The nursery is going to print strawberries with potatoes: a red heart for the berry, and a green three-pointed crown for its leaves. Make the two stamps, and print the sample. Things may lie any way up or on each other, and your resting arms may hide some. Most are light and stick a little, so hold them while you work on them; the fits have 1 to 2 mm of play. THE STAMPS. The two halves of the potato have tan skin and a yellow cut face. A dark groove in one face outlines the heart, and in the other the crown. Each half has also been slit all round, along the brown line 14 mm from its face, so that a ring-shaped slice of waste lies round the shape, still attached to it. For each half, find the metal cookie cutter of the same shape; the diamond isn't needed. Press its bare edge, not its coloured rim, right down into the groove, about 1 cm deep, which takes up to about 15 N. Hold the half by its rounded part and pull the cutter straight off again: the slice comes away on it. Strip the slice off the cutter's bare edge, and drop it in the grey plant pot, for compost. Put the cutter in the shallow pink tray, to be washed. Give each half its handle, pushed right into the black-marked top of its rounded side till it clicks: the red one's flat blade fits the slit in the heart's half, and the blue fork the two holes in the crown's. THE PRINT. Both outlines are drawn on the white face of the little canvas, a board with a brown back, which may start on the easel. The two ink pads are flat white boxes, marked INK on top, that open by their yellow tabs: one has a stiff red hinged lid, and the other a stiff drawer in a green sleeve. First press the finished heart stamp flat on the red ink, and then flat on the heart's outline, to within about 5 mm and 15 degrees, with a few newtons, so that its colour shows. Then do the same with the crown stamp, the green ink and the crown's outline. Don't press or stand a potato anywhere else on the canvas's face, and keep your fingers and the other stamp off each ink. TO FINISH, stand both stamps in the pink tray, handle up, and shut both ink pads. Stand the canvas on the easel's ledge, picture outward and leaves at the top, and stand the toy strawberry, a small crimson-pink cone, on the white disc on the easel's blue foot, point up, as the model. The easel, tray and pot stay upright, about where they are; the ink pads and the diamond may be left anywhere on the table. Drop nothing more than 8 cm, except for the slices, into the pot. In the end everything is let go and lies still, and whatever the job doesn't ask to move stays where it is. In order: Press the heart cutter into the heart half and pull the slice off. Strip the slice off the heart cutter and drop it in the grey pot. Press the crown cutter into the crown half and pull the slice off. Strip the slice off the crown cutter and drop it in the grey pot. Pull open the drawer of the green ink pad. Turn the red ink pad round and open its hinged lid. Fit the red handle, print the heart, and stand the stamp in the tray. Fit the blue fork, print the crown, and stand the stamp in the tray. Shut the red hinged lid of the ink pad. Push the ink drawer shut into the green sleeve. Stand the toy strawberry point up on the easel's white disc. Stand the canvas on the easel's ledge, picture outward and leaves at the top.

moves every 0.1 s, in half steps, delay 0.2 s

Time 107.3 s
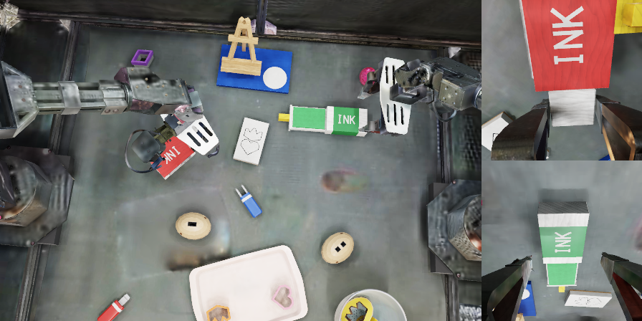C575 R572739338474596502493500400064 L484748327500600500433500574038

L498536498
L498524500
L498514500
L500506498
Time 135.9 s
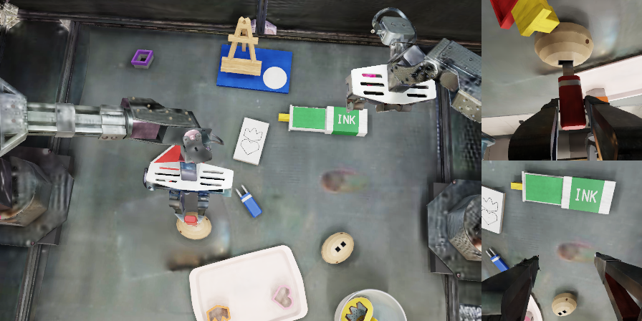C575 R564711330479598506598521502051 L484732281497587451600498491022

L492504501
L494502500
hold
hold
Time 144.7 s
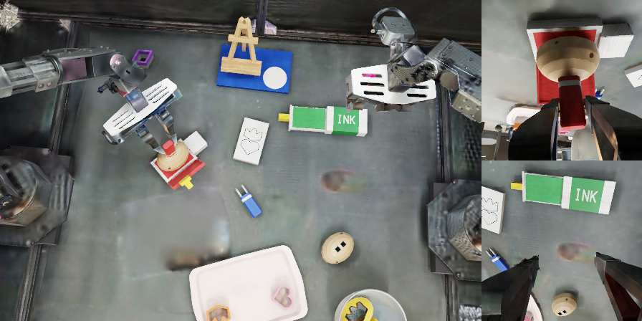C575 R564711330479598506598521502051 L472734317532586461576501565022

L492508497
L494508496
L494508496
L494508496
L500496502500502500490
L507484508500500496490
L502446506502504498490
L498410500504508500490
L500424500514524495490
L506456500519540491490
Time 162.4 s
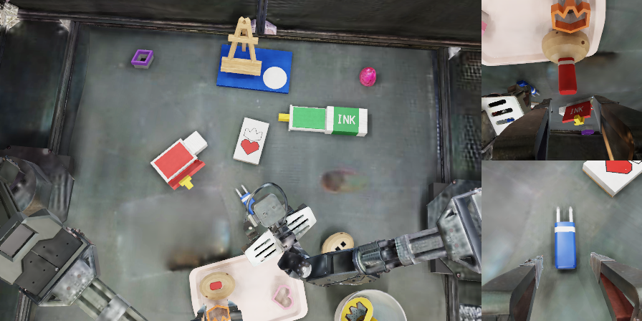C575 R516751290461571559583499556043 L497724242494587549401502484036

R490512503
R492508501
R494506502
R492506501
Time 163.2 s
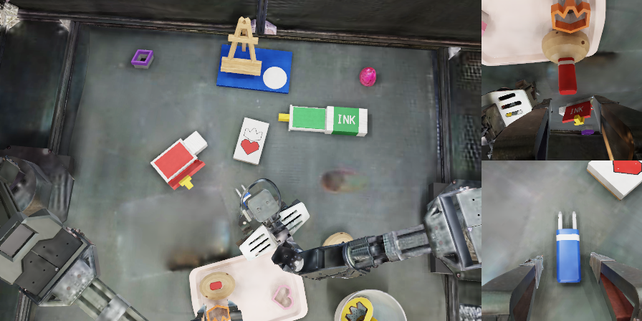C575 R514755292461571558583499556043 L497724242494587549401502484036

hold
hold
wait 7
R502500500500500500460
R502500500500500500460
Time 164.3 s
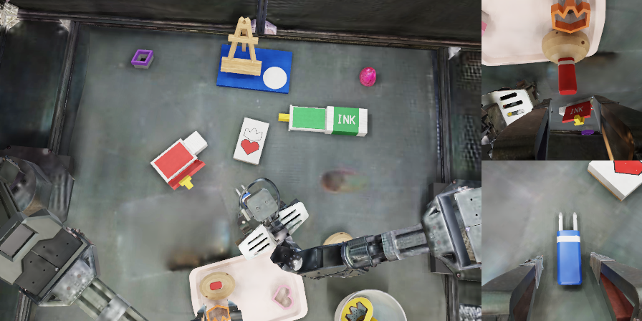C575 R514755292461571558583499556043 L497724242494587549401502484036

R502500500500500500471
R502500500500500500478
R502500500500500500478
R500498500500500500478
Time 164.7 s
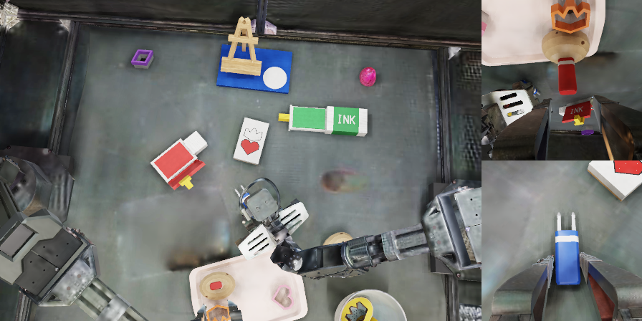C575 R514755292461571558583500556023 L497724242494587549401502484036

R506458506500502498490
R513418513500506496490
R532420526497516488490
R549444541495526480490
R565470541490532473490
R575480537488534469490
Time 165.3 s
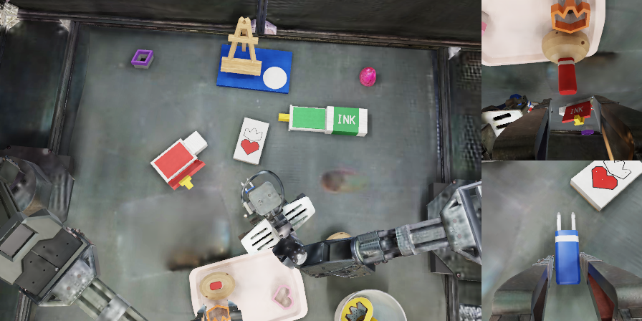C575 R518746295469574560585493552022 L497724242494587549401502484036

R582480518479532463490
R585480506473530460490
R583476486463528461490
R582474470455526459490
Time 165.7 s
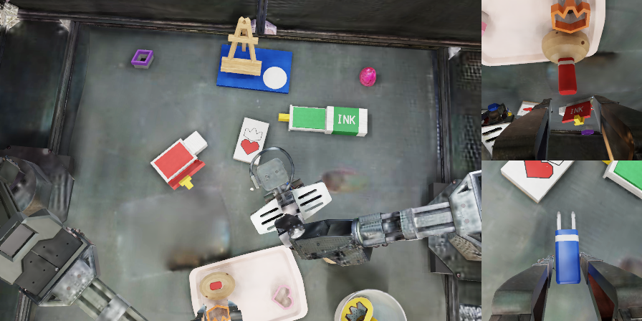C575 R532745301499582558590475536023 L497724242494587549401502484036

R575468455447520462490
R566464443443516466490
R551452432438510472490
R543444427434508477490
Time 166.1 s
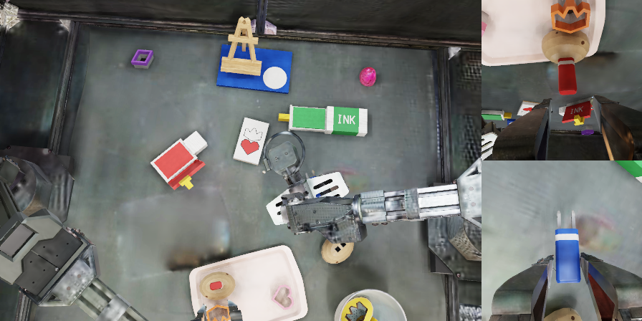C575 R548741296530590533585460533023 L497724242494587549401502484036

R531434424431504485490
R523430424429500489490
R513426431432496497490
R506424437434496501490
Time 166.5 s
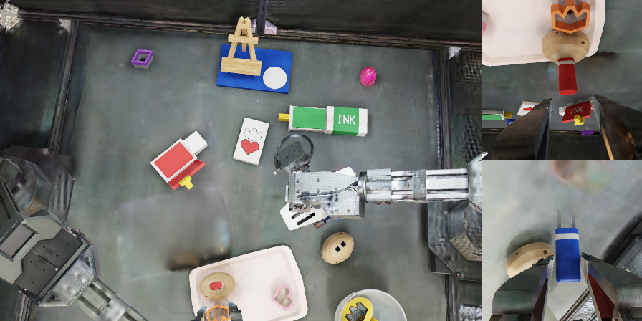C575 R557733284546589495580461547022 L497724242494587549401502484036

R500422444438496506490
R498422450440494508490
R495450460451494510490
R494478468459494511490
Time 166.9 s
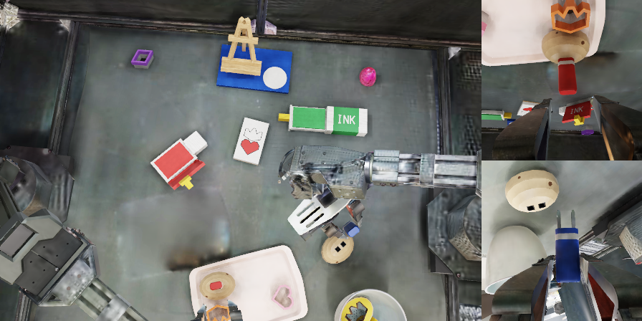C575 R559721274549579464577480561022 L497724242494587549401502484036

R492518478473498510490
R497546484480500505490
R497554490488500501490
R500548494494500500490
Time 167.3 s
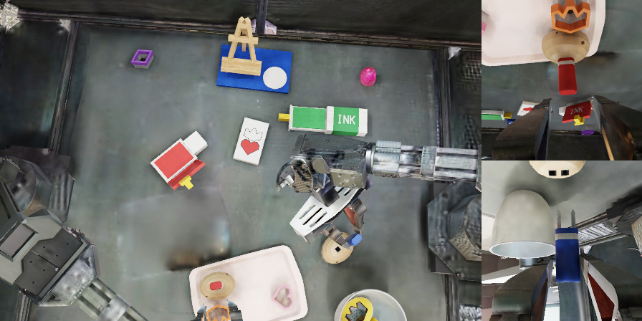C575 R558719269546573449576498565022 L497724242494587549401502484036

R500542496
R502538496
R502526496
R504512496
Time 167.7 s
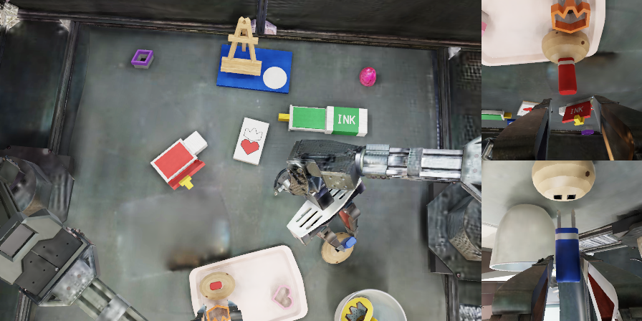C575 R558727269546572448576500565022 L497724242494587549401502484036

R502506496
R502502496
R502502496
R502502496
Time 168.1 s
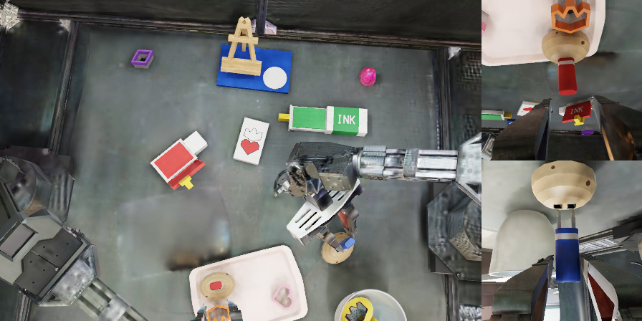C575 R558729269546572448576500565022 L497724242494587549401502484036

R502500496
hold
hold
hold
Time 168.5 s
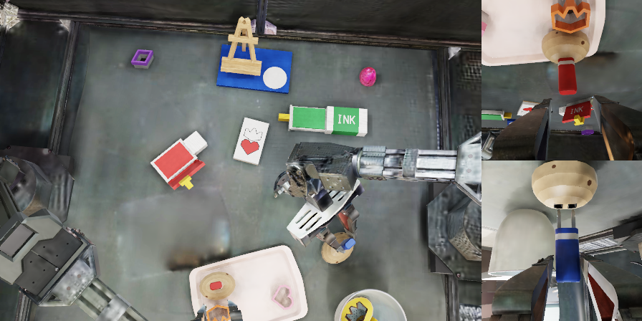C575 R558730269546571447575500566022 L497724242494587549401502484037

hold
R500506500
R500510500
R502512500
R500512498
R500508500
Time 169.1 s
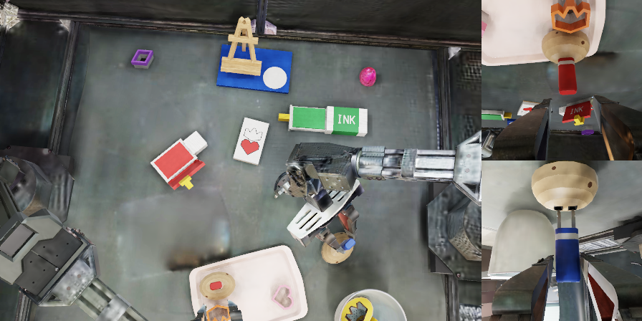C575 R558731268546571446576501565022 L497724242494587549401502484037

hold
hold
hold
R494496500
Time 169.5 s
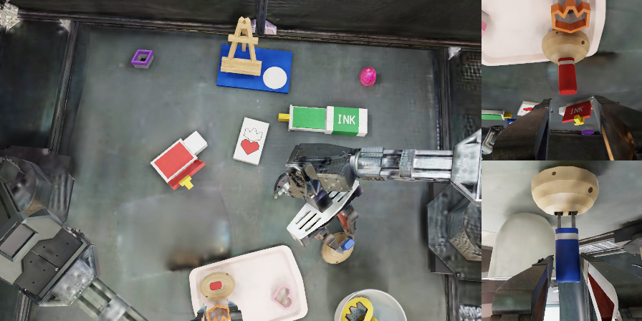C575 R559732268546571446576500565022 L497724242494587549401502484037

R490492503
R494498502
R496508500
R498512500
R500516500
R500520500
